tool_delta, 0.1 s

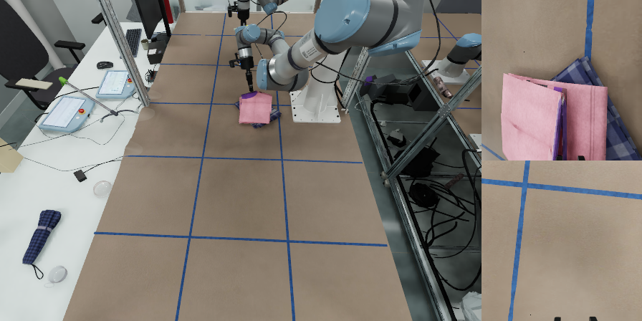R 8 846 1624, -1 100 0, -6 0 100, 30. L 50 914 1156, 17 79 -59, 3 59 80, 17. Camera 1001, -1 81 58, 100 1 0

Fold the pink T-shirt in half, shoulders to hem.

R500500500500500500501 L501500500499500500527
